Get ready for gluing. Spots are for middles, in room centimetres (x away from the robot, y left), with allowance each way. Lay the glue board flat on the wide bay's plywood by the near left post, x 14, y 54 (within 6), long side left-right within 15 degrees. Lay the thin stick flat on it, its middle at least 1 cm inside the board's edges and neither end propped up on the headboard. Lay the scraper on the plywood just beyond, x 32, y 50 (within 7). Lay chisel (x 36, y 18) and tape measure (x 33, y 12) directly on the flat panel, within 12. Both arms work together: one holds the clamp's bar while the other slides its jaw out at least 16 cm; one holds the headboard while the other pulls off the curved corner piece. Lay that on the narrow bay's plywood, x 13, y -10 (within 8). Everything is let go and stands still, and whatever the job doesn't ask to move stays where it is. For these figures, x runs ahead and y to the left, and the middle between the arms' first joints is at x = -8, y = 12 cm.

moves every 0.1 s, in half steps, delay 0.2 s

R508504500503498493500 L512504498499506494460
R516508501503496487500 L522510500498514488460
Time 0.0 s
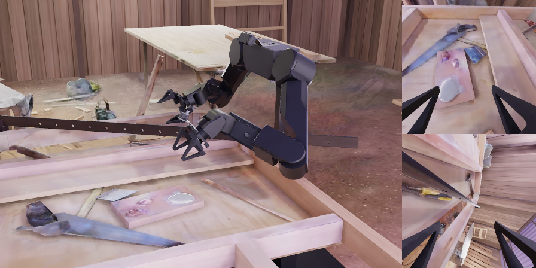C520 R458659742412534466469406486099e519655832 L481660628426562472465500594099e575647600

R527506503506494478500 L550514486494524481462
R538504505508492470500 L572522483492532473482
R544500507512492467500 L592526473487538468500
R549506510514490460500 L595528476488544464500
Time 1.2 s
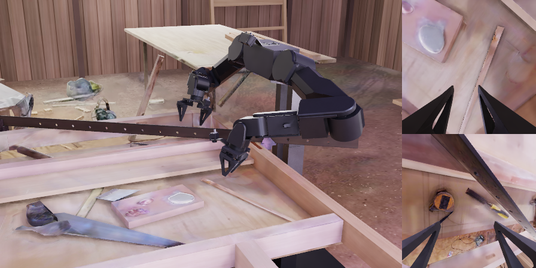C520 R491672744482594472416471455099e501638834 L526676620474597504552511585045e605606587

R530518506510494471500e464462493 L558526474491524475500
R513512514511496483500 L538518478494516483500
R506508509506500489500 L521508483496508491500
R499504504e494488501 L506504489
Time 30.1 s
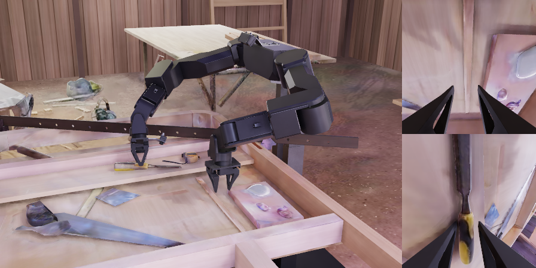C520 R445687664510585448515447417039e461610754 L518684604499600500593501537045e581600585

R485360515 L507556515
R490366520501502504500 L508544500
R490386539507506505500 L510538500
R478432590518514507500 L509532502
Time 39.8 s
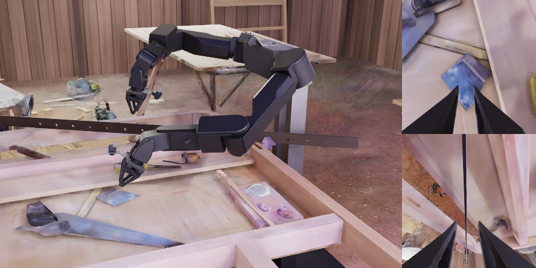C520 R430655731483598503483500402039e463577788 L431686623445583490481499598027e530629610

hold
L486504501498500500493
L472510504498500500493
L442524508500500498495
L421536522
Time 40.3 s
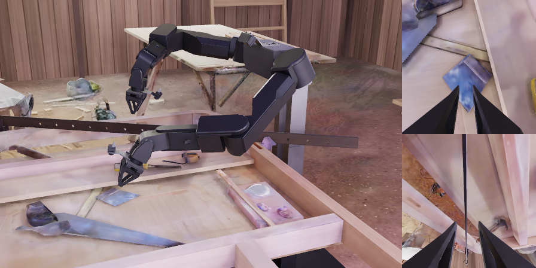C520 R430655731483598503483500402039e463577788 L429686621445583489480499598020e527628613

L435542513
L464544495497494496500
L492548483497494495500
L506546480497494495500
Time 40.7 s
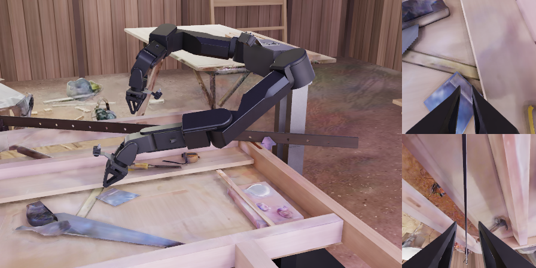C520 R430655731483598503483500402039e463577788 L414691628443582493484497599020e516628624

L507538493
L506536509
L513534514
L522534508
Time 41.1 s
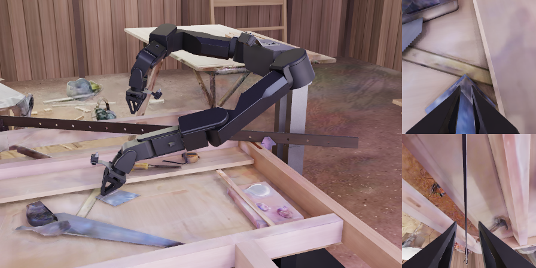C520 R430655731483598503483500402039e463577788 L414695622444582489479499598020e514628627

L538534505
L551532502499504496500
L571532496499506496500
L582530493499506494500
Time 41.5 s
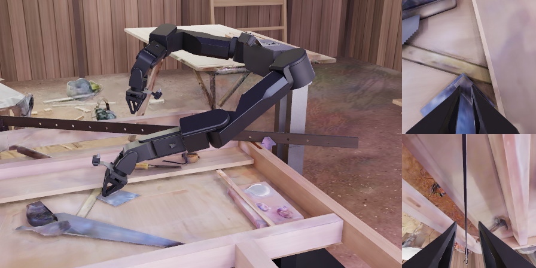C520 R430655731483598503483500402039e463577788 L417696622443581489479498598020e518630624

L587528497501506494500
L586526499501506496500
L586526501501506496500
L587526498501506496500
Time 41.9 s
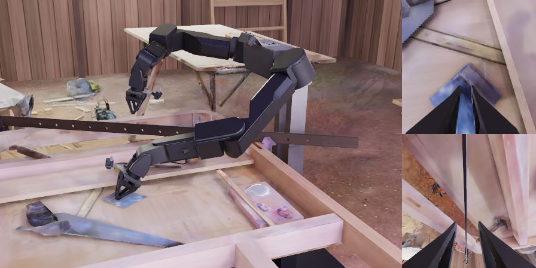C520 R430655731483598503483500402039e463577788 L431697618443581489479499598020e530633612

L589528498501504494500
L591528496501504494500
L589526496501504496500e577520468
L591526494501502494500e578518470
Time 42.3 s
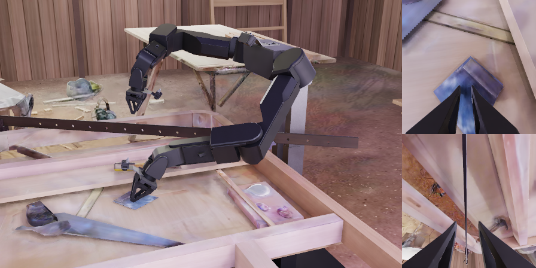C520 R430655731483598503483500402039e463577788 L443697615443581489480499598020e542634604

L591526496501502494500
L591522494501504494500
L591524494501504494500
L590524492
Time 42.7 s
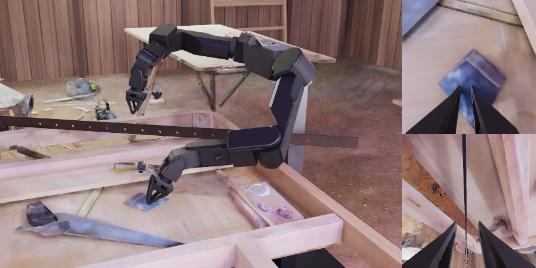C520 R430655731483598503483500402039e463577788 L459697610443581489481500598020e557635598

L589524494501502496500
L589524496501502494500
L570512502503502493500
L548498506503504493500
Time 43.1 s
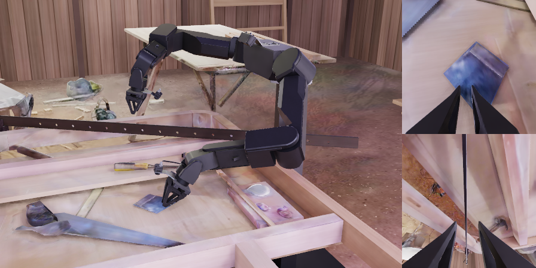C520 R430655731483598503483500402039e463577788 L473697606442581488480500598020e568632593

L519486514503504495500
L500474518
L462468526
L431460530
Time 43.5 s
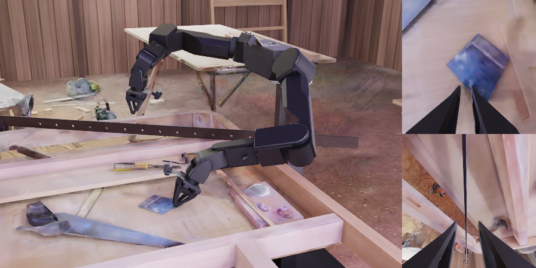C520 R430655731483598503483500402039e463577788 L479696606446583489480500598020e573630591

L427470533
L448488525
L481502506
L493504497
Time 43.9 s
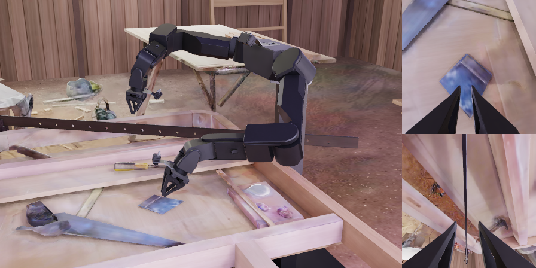C520 R430655731483598503483500402039e463577788 L467688611444582491482498598020e566630593

L502508500
L502506502
L500506502
L502506502
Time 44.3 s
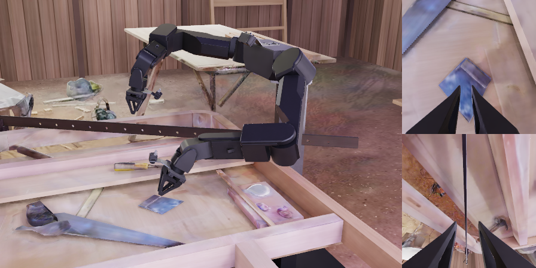C520 R430655731483598503483500402039e463577788 L466688610444582491481498598020e564630593

L501506504
L501506504
L501504504
hold
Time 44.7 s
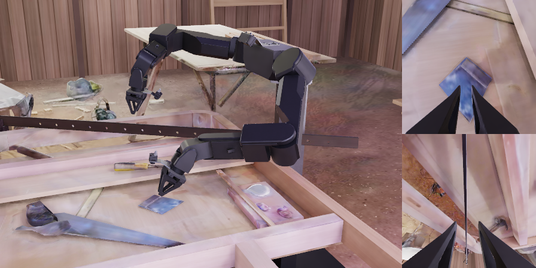C520 R430655731483598503483500402039e463577788 L466688610444583490481499598020e564630593

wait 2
L485504505
L469506510
L448512515
L436514515
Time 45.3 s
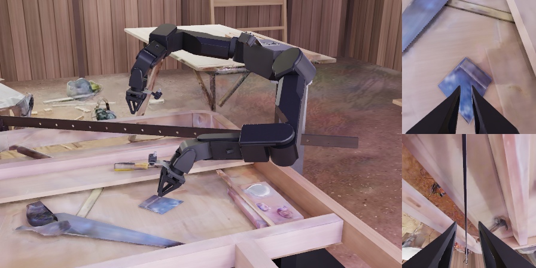C520 R430655731483598503483500402039e463577788 L465689611445583490481499598020e562631594

L456526505
L483532497
L502532491
L508532490
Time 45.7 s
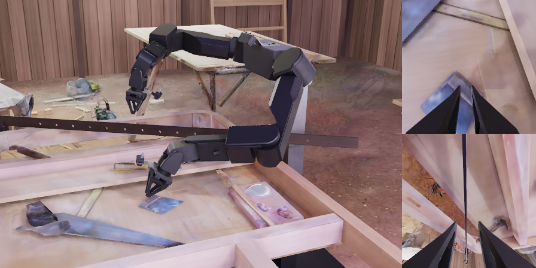C520 R430655731483598503483500402039e463577788 L454693615444582491482498598020e553634599

L513534495
L515536501
L524530499
L534524495
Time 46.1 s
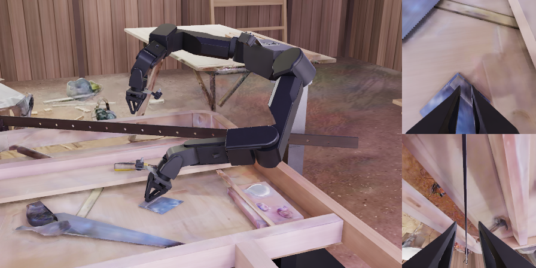C520 R430655731483598503483500402039e463577788 L454697612444582489481499598020e553635599

L558524492
L581526486
L594524479
L596524478501498494500
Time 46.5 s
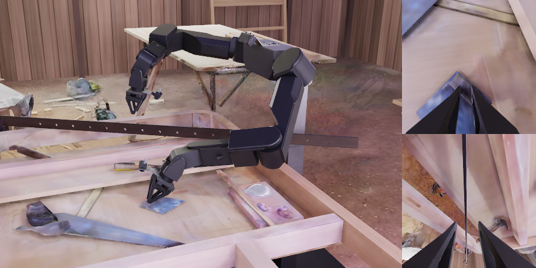C520 R430655731483598503483500402039e463577788 L459697612442581490482499598020e558635597

L596524482503498493500
L597524484503500493500
L599524484503500493500
L601524484502500491500
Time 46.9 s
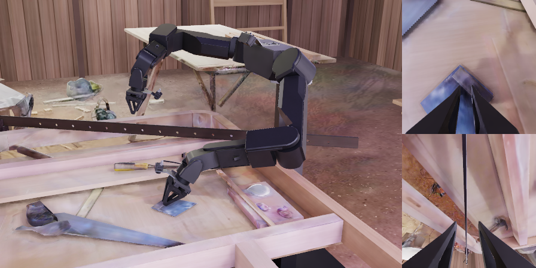C520 R430655731483598503483500402039e463577788 L473697607441580489482500598020e570632593

L599522484502500491500
L599522484504498491500
L599522484503498493500
L599522484503500493500
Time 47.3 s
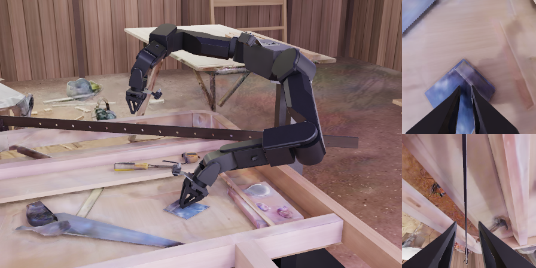C520 R430655731483598503483500402039e463577788 L487697603441580489482500598020e583627590

L591518487502500491500
L583514487502498489500
L556498497502498491500
L533482501503500493500
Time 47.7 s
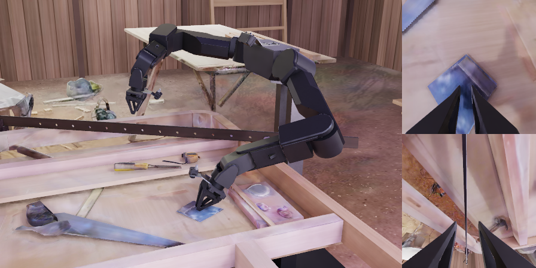C520 R430655731483598503483500402039e463577788 L501697599442581489482500598020e592620588

L516450509
L508420509
L511404522500514508500
L519406535500526512500
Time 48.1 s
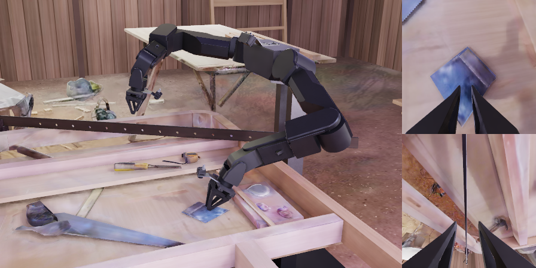C520 R430655731483598503483500402039e463577788 L507692599448585490481500598020e598613587

L556430564502542508500
L574442583502554510500
L594456593502560508500
L601464594503560504500
